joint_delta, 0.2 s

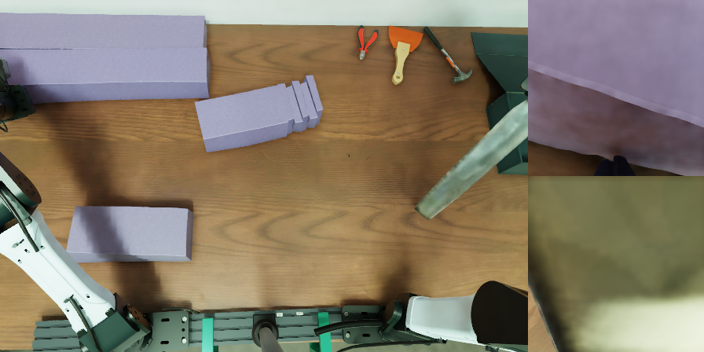R joints -17 92 112 -76 21 19, 330 -422 354, 38 -47 -80, -70 -71 8, 32. L joints 33 143 112 -26 12 15, 512 569 24, 53 15 -83, 29 -96 1, 0. Camera 64 30 785, 32 -4 -95, -3 -100 4

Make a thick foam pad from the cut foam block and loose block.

R505532516497479356468 L506474476490512538500
